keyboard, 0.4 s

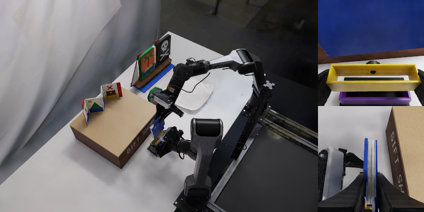R 2 935 654, -40 78 -48, -77 0 64, 13. L 3 1086 645, -67 49 56, 64 0 77, 94. Camera 1158, 0 79 61, 100 0 0

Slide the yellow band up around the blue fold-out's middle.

R> x13 L> r18 w1 x6
